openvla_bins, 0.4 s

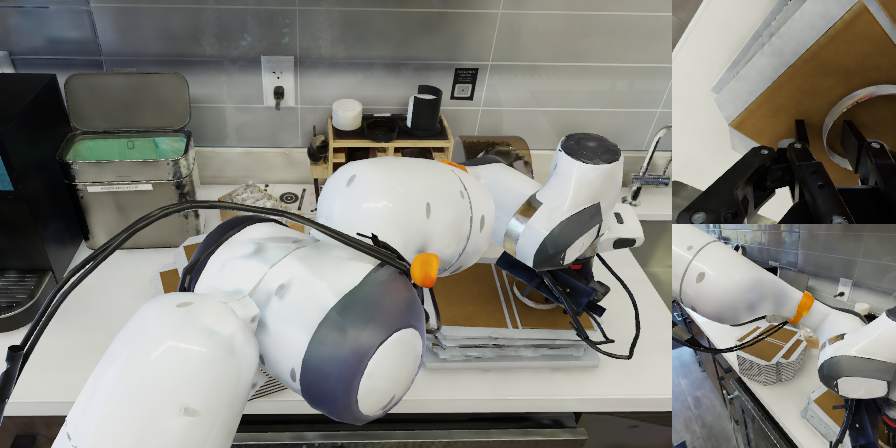R 373 127 948, 19 65 74, -66 -47 58, 31. Camera 777, 2 -79 -62

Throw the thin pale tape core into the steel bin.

126 127 127 128 128 128 1
